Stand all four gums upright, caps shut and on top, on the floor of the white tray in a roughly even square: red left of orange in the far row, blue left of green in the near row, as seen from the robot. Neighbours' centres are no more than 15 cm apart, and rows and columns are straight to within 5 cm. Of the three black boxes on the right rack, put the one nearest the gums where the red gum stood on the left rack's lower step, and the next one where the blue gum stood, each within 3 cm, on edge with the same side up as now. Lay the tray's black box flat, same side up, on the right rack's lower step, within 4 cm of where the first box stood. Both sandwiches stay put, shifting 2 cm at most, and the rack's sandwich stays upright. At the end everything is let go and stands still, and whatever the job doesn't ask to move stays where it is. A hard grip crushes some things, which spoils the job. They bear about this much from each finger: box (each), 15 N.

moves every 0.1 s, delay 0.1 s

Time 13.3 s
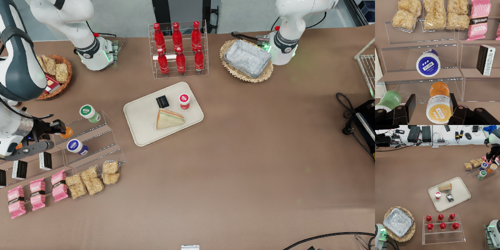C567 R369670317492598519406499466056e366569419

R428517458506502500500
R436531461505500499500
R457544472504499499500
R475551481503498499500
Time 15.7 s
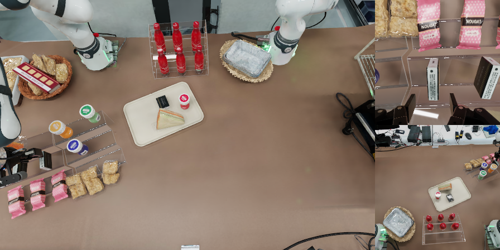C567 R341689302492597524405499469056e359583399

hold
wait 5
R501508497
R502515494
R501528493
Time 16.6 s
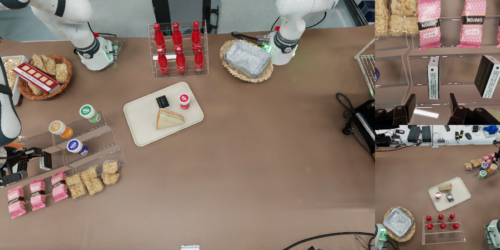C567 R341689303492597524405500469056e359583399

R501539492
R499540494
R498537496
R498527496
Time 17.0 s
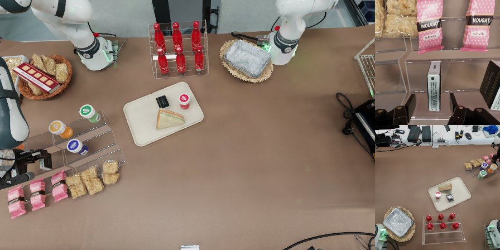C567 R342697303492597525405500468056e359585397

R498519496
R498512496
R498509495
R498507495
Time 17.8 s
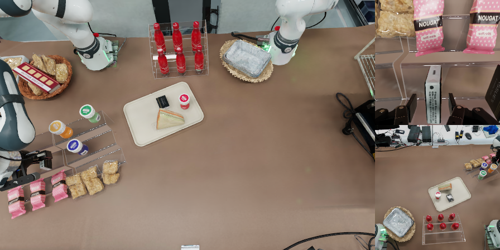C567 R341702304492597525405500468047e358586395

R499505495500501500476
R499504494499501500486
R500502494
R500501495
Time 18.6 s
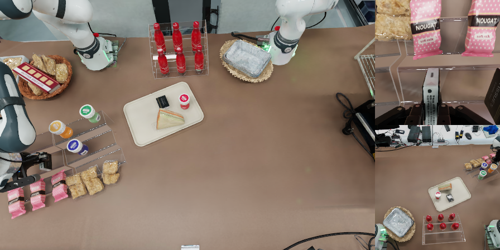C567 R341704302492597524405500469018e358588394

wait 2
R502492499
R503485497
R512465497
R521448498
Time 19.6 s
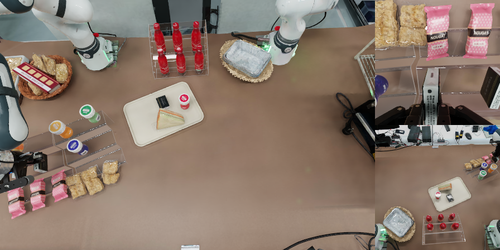C567 R349687298491597523405499468018e360585397

R516477513
R507489512
R502495511503500499500
R501497511
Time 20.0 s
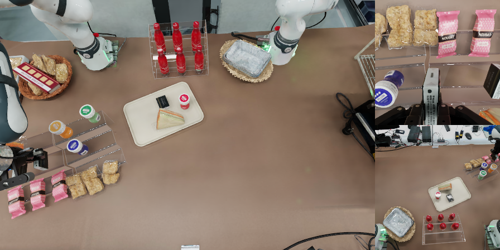C567 R354680299491597522405498468018e362582400

R501497510
R501496508
R502496506
R501496504
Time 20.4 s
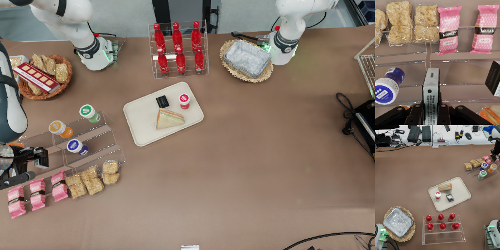C567 R354680301491597524405499468018e363582400

R501497503
R500498502
hold
R499501502
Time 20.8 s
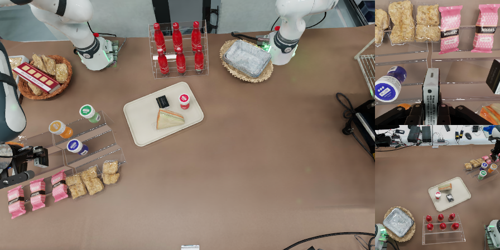C567 R355679301491597525405500468018e363582400

R499502502
R499502501
hold
hold
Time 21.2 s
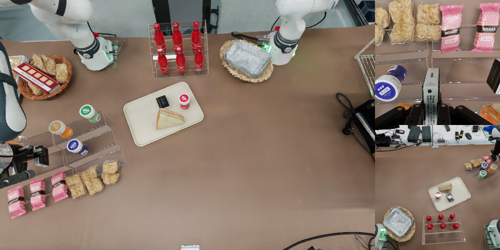C567 R355679302492596525405500468018e363582400

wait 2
R507498501
R514496504
R533490511
R551485518499498500500
R571483527499497501500
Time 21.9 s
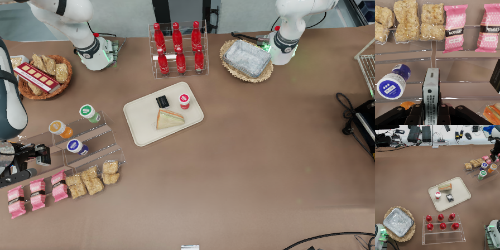C567 R359678303492597525406501466018e364580402

R583482535499496502500
R588492541500496502500
R587501544500496502500
R573522541500497502500
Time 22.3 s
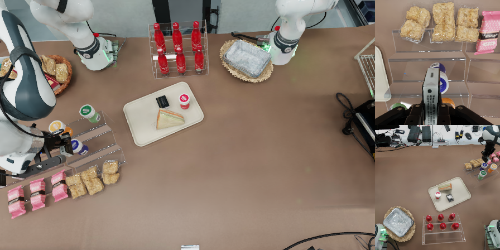C567 R384673312491597524408502461018e369575409

R560538536
R538553527
R523560520
R510556512
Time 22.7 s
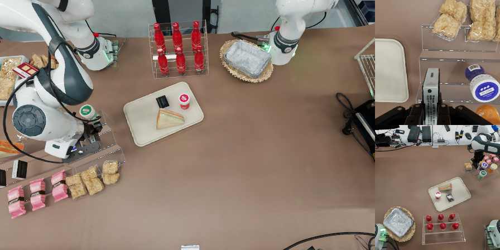C567 R402683323489596525410501457018e374574412

R504551506
R503539501
R503530498
R503521495
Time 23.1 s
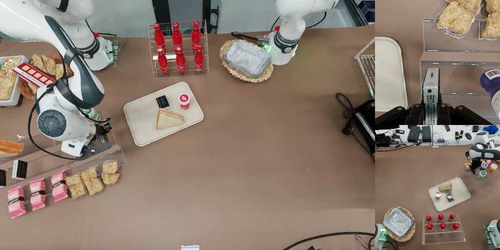C567 R403697328490596525409501458018e375575411

R503515494
R503511493
R503510493
R503508493
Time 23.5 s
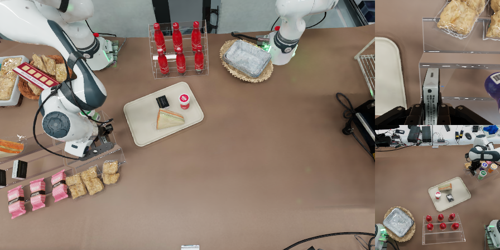C567 R403701328490596525409501458018e375576409

R502507493
R502506492
R502506492
R502506492
R502506492
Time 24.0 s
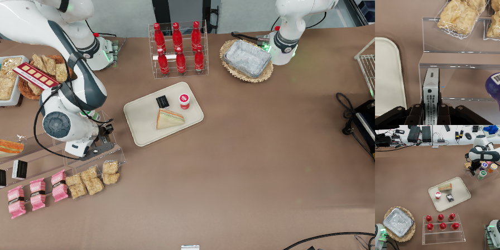C567 R403701328490596525409501458018e375576409

R502505493
R502504494
R501502495
R501500495
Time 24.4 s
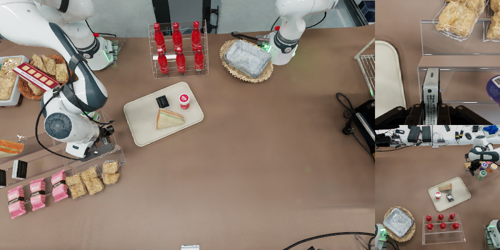C567 R403703327490597524409501460018e375576408

R502499497
R501498498
R501498500
hold
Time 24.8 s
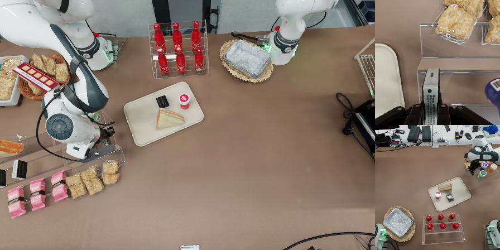C567 R404703326489597523409500459018e375577408

R499499502
R499500503
R499500503
R499500503
R499499502
R499499502
hold
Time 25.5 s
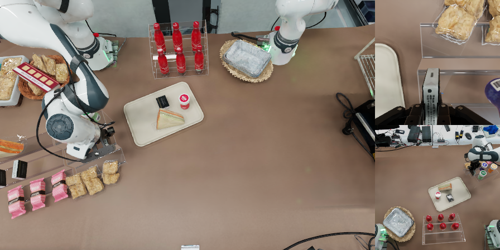C567 R404703326489597524409500459018e376577408

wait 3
R500502500
R500504500
R500504500500500500525
R500504500500500500524
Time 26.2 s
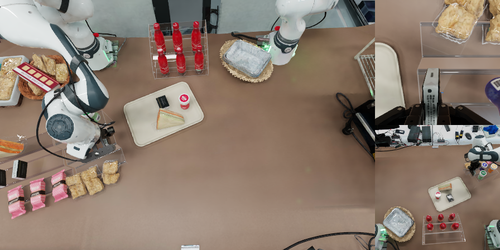C567 R404703326489596524409500459019e376577408

R500504500499500500521
R500503500499500500511
R500503500
R500503500
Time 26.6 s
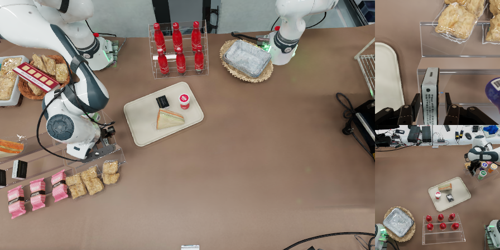C567 R404703326489596524409500459042e376577407

R500503500
R500503500
R500502499
hold
hold
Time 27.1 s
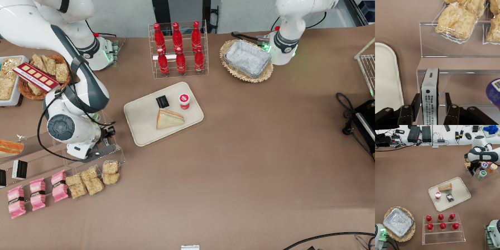C567 R404704326489597524409500459042e376577407

hold
R500492500
R500484500
R499464500
R499444500
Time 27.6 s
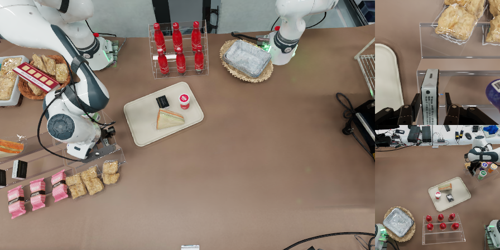C567 R404703326489597523409499459042e375577408

R486435497
R474433492501499499500
R452445484500499498538
R434459476499499497538
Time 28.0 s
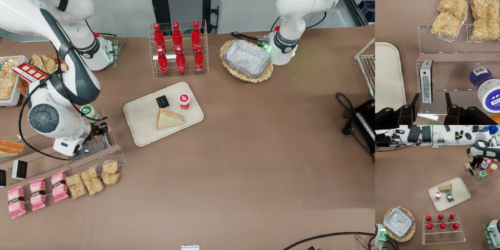C567 R400688323488597521409498460044e374573413

R432475476499499497535
R438486478500498497524
R460497486501498498515
R480504491502497498505
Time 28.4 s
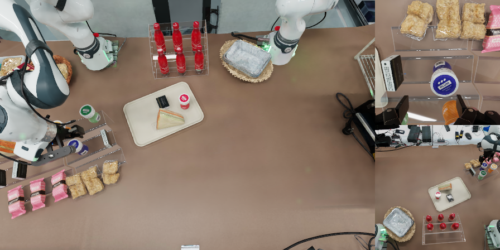C567 R380680317490598518408498461077e369571415

R495504494502497498500
R501503494501497499500
R502501494501497499500
R502499494500497499500
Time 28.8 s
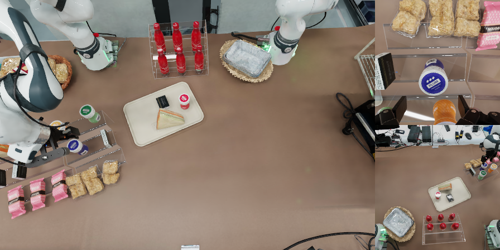C567 R376682316491598519408499461080e368572415

R502498494500497499500
R501498494500497499500
R501498495
R500499496
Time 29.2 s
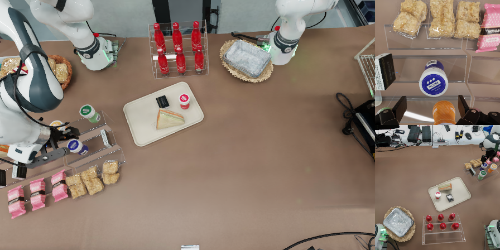C567 R377682315491598518409499459080e368572414

hold
hold
hold
R500499502
